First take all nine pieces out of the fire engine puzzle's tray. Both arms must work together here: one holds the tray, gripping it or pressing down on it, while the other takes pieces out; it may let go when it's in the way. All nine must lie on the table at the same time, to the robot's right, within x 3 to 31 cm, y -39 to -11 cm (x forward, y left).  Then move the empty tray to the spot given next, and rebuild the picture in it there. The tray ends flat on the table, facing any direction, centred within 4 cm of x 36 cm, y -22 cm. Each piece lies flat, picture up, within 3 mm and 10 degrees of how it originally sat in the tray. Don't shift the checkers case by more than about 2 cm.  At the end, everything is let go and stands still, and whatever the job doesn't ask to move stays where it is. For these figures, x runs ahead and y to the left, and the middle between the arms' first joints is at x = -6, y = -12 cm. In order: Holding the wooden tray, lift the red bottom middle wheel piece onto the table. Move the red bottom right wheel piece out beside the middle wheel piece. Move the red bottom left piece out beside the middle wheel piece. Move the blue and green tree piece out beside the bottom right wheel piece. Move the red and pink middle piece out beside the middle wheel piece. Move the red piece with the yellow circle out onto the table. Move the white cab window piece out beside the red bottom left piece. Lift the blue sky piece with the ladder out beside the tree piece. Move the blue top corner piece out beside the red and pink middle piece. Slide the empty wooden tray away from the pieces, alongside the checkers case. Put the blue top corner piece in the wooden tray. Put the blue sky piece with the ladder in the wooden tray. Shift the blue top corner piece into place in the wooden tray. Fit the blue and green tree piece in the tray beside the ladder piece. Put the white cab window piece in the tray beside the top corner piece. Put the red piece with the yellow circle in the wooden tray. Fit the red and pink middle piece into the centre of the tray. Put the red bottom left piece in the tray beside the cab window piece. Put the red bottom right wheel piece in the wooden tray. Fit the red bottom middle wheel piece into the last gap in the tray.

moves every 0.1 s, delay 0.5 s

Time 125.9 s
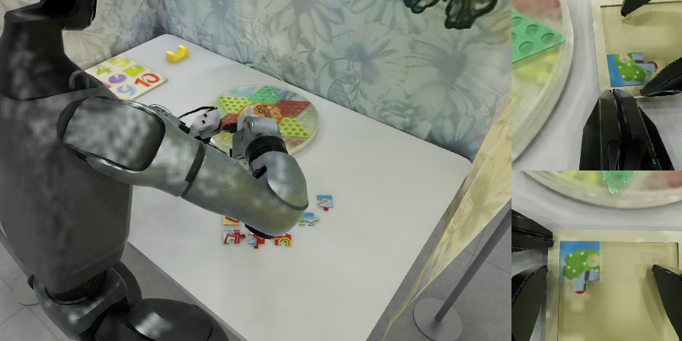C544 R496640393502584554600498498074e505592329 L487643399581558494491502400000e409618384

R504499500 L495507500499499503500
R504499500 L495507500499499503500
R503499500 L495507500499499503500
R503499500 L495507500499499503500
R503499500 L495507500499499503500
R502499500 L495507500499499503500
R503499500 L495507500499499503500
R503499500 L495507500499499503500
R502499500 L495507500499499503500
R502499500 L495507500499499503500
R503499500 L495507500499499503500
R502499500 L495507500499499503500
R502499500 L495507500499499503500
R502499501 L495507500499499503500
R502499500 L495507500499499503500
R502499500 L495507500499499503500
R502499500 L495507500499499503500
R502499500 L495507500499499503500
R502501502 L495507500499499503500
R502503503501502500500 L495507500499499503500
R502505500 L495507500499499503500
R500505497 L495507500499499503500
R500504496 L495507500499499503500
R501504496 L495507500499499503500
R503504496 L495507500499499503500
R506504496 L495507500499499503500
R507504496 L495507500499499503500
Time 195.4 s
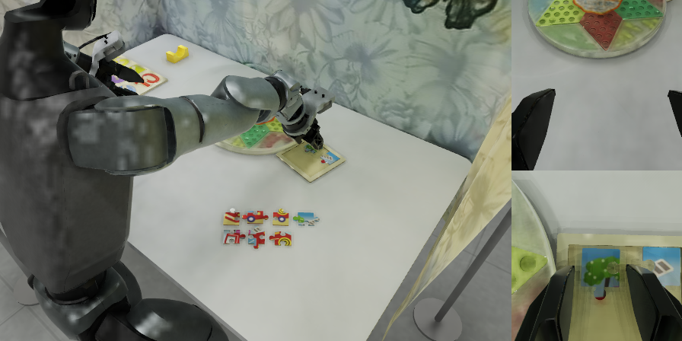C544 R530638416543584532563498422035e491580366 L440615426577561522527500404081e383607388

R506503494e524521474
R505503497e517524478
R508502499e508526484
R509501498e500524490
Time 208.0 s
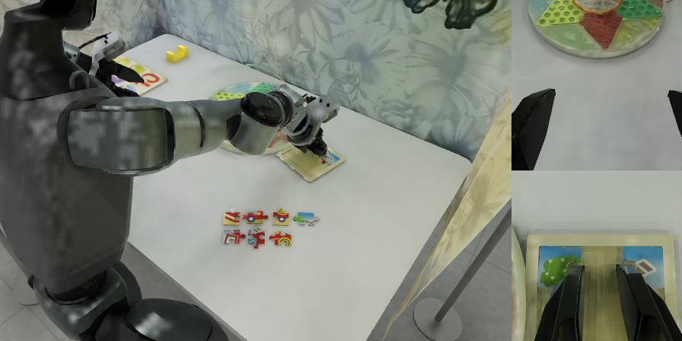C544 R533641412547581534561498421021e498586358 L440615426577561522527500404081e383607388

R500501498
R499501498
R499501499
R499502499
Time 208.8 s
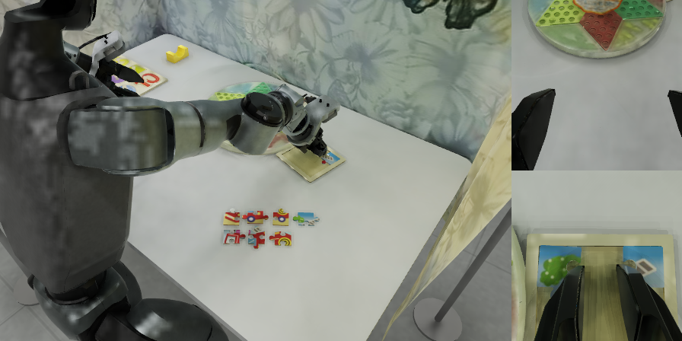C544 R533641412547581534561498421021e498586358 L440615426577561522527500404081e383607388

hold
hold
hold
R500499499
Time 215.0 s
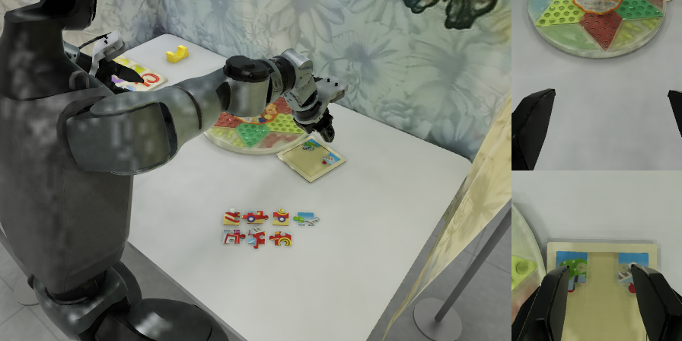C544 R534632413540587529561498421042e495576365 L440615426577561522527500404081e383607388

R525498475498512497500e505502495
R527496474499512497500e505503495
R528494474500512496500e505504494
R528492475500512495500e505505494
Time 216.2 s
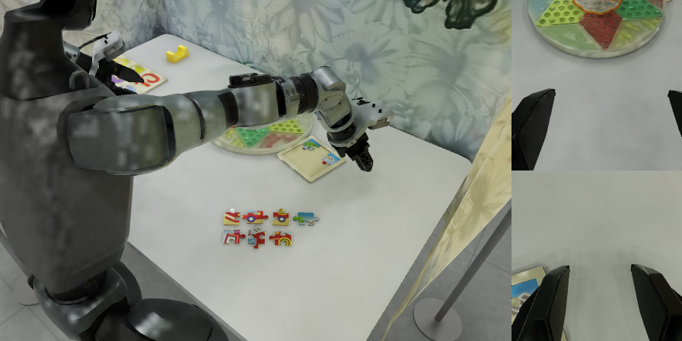C544 R553632392550586512531495405042e499579360 L440615426577561522527500404081e383607388

R516471506505498490500e504502493
R511474510504496491500e503504493
R506475514504493491500e503504493
R501478517503491492500e503504493
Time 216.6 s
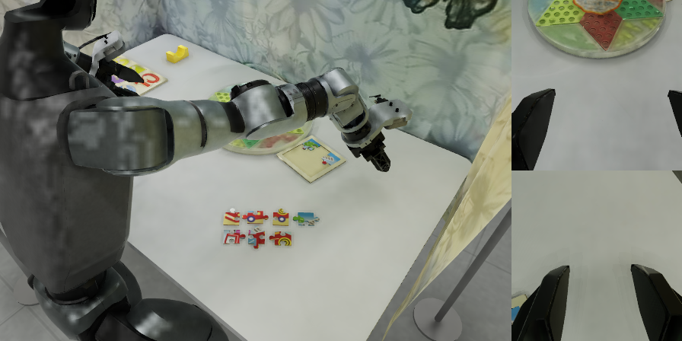C544 R560627389557581512525497403042e501581357 L440615426577561522527500404081e383607388

R496482520503489494500e503504493
R491485522502488495500e503503493
R486490522501487497500e502504493
R481495522500486498500e502505493
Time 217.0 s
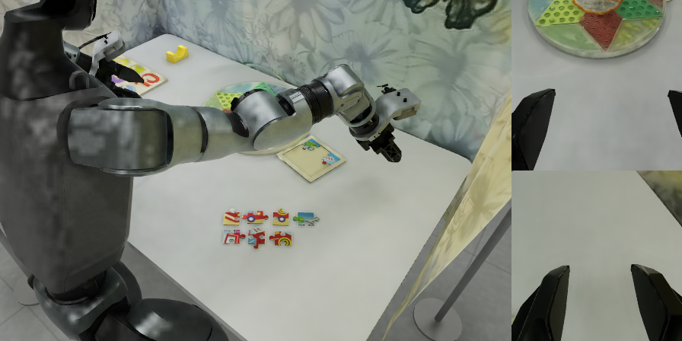C544 R563621390562577517528499404042e502583355 L440615426577561522527500404081e383607388

R478499521500485499500e502505493
R475502519499485500500e502505493
R473504517498485502500e502504494
R472506515498486503500e502503494
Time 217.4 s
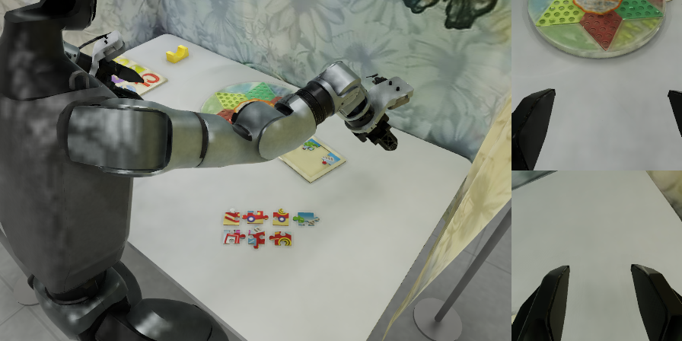C544 R559619396561575526541499409042e502584352 L440615426577561522527500404081e383607388

R473509511498487503500e501503494
R474509509498488503500e501504494
R476508507498490503500e501503495
R479506505498491503500e501501496
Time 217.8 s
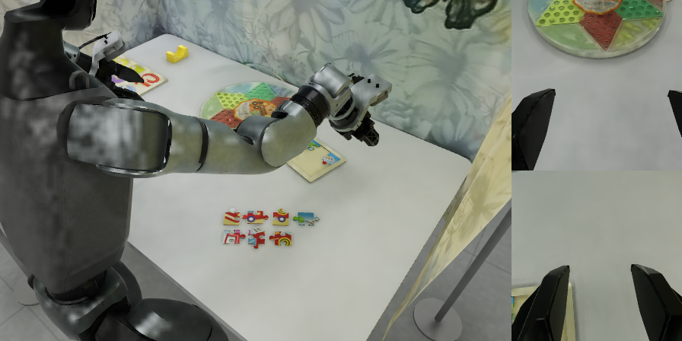C544 R550623401554578533556497417042e503586350 L440615426577561522527500404081e383607388

R483505504499493503500e501501497
R487502504500495502500e501501498
R492499503501497501500e501500498
R497496503e501500499
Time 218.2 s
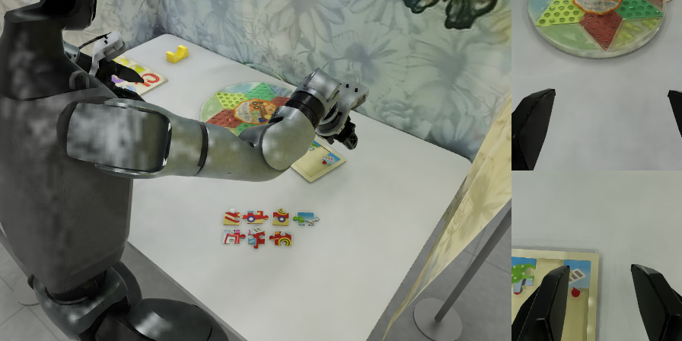C544 R541628403544582536567496426042e503588348 L440615426577561522527500404081e383607388

R500495503
R501495503
R501494504
R501493504
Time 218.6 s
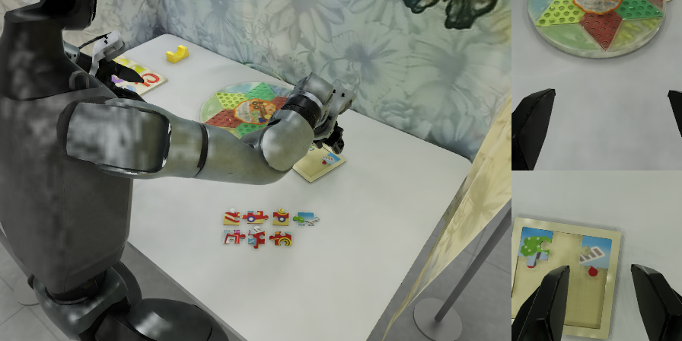C544 R536631403539585536571497430042e503588348 L440615426577561522527500404081e383607388

R501494504
R502494504
R502494504
R502494504
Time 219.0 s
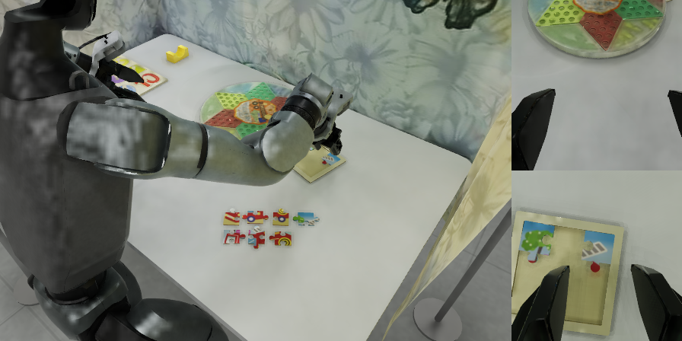C544 R535631402538585535572497430042e503588347 L440615426577561522527500404081e383607388

R502494504
R502494504
R502494504
R502494504
R502494504
R502494504
R502494503
R502494503
R502494503
R502494503
R501495503
R501496502
R501496502
R501498501
R501498501
R501498501
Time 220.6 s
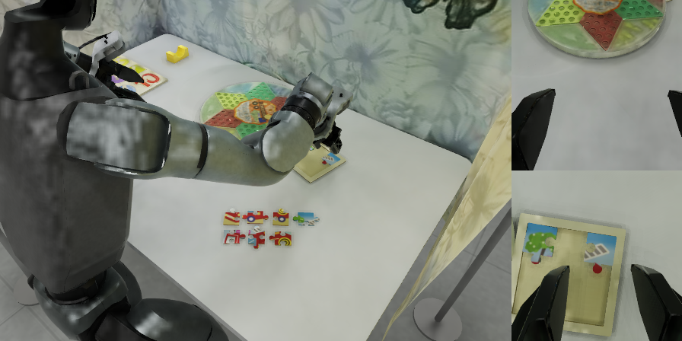C544 R535631403538585537572498431042e503588347 L440615426577561522527500404081e383607388

R501497501
R497500489500493499500
R492503476500486499500
R487504470501481500500
R481503473502479501500
R481503474502479501500
R481503474502479501500
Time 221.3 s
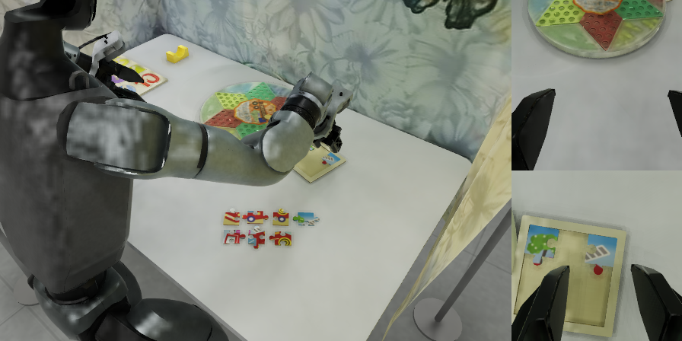C544 R535631402538584537573497432042e504589344 L440615426577561522527500404081e383607388

R484503473502479500500
R486503471502480499500
R486503471502480499500
R487502474503481499500
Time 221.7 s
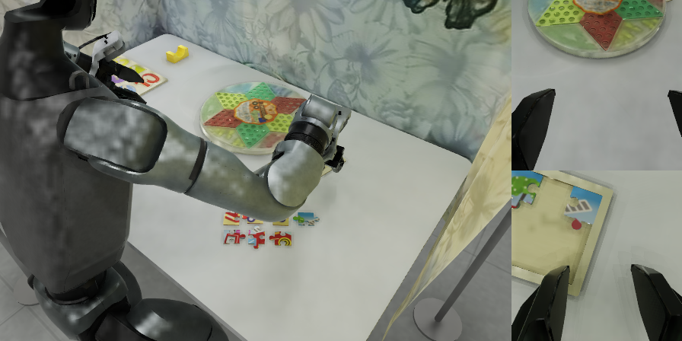C544 R532634388529585544586497449042e506590330 L440615426577561522527500404081e383607388

R493500484503487499500
R495499487503489499500
R496500486501490499500
R497502482500490498500
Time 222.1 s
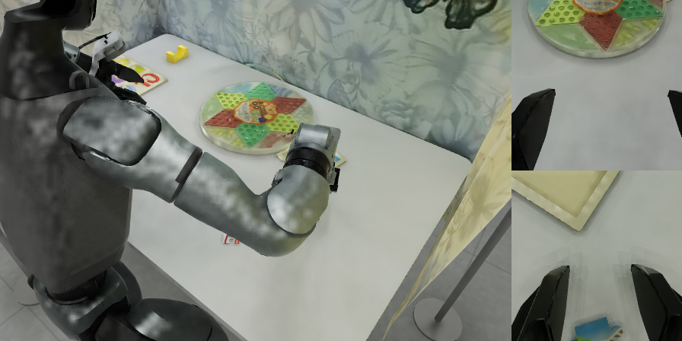C544 R526636376516585550596499471043e506586316 L440615426577561522527500404081e383607388

R497501486501492498500
R500500491501495498500
R501501494
R502503494
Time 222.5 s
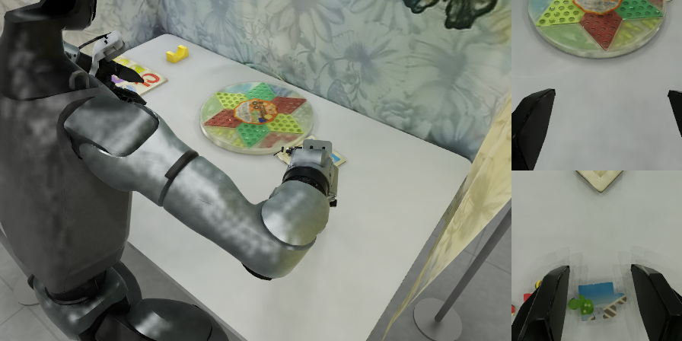C544 R523637369507584553599500487043e505582308 L440615426577561522527500404081e383607388

R502505492
R503505492
R502506492
R503506492
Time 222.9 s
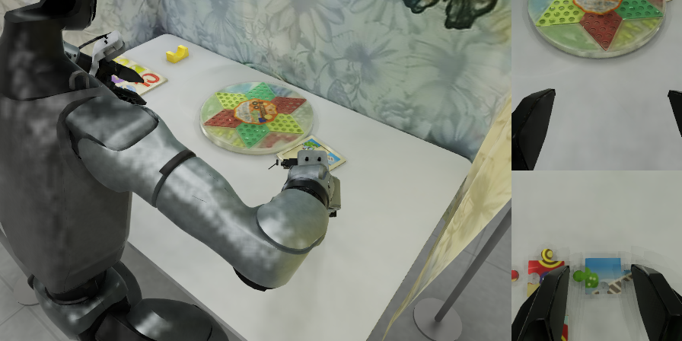C544 R521638366504583555600499495043e504581305 L440615426577561522527500404081e383607388

R503504494
R503502496
R502502496
R502502496
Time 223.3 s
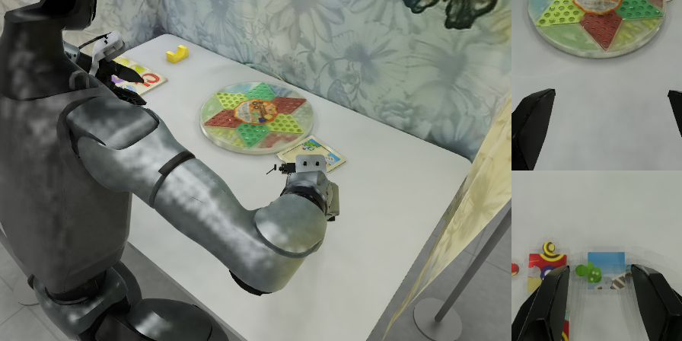C544 R520639364504583555600499495043e503581304 L440615426577561522527500404081e383607388

R502502496
R502501497
R503501497
R503501497
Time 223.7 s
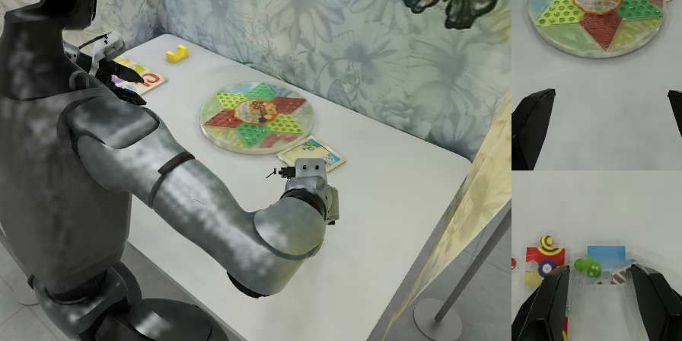C544 R521640363504583555600498495043e503581304 L440615426577561522527500404081e383607388

R502501497
R503501497
R502501497
R503501497
R503501497
R503501497
R503501497
R503501497
R502501497
R502500498
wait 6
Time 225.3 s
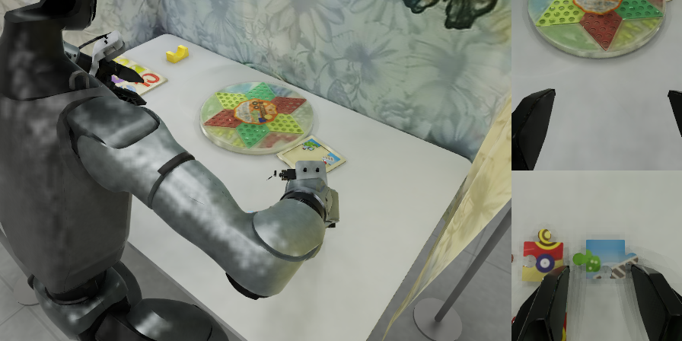C544 R521641362504584554600498495043e502581303 L440615426577561522527500404081e383607388

R501503500
R502506499
R501507498
R499506498
R498503500
R497503499
R497502499499500501481
R497502499499500501481
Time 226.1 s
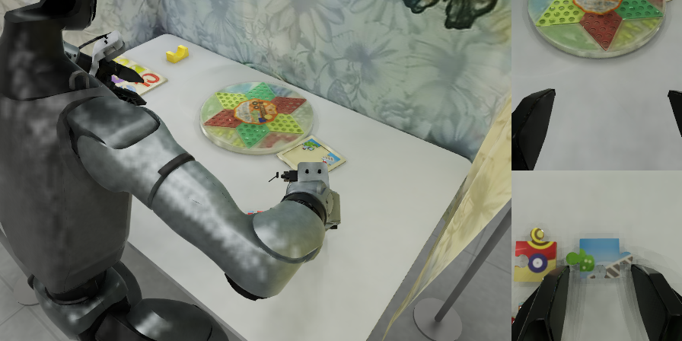C544 R522642362506584555600497494043e502582303 L440615426577561522527500404081e383607388

R497503499499500501490
R497502499
R497502499
R497502499
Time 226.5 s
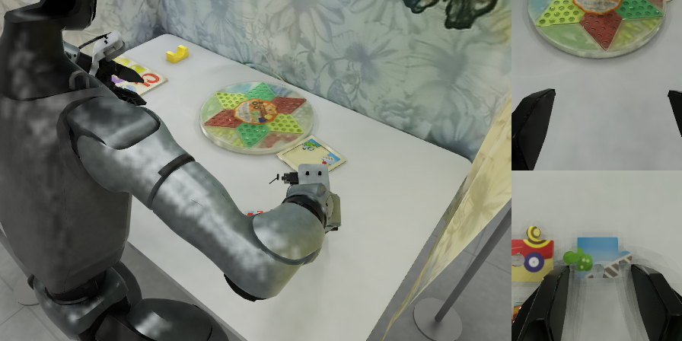C544 R522642362506583555600497494034e502582303 L440615426577561522527500404081e383607388

R497502499499500501506
R497503499
R498499500
R498496501
R498492501
R499487502
R501484510501504501500
R502485517501509501500
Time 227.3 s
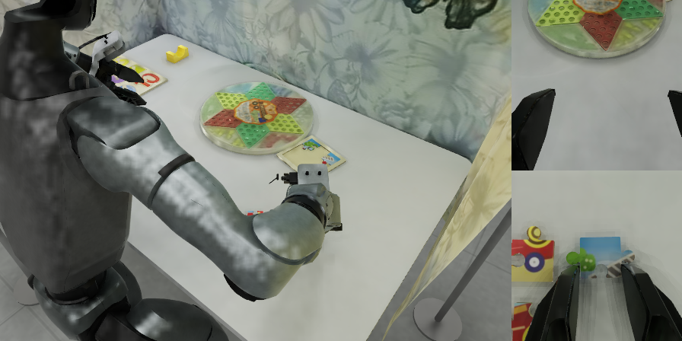C544 R522642362506583555600497494028e502582303 L440615426577561522527500404081e383607388

R504490527501514502500
R504495532500518502500
R504500532499520502500
R505502529498520502500
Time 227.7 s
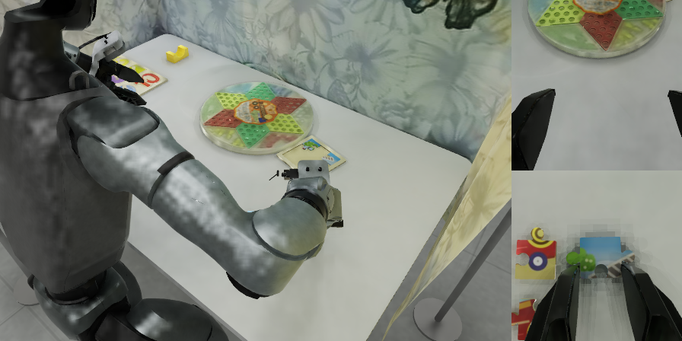C544 R522639363506584554600497493028e503581305 L440615426577561522527500404081e383607388

R506502530498520502500
R507501531498520502500
R507500531498520502500
R508500531499520501500
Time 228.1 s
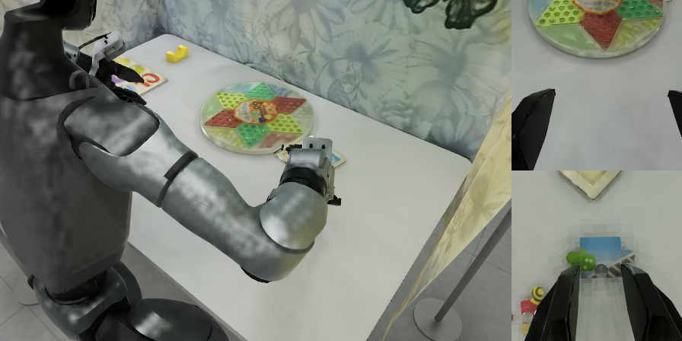C544 R525636375517583553596497474028e505586312 L440615426577561522527500404081e383607388

R507499532499519501500
R507499533499519501500
R504498522500512501500
R504499519500511500500
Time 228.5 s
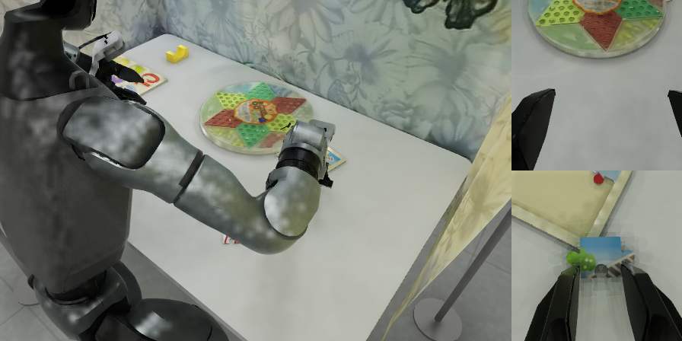C544 R527636387529583547587497451028e504593326 L440615426577561522527500404081e383607388

R505496522500511499500
R504495526501510499500
R505496516500507498500
R503499513500504498500
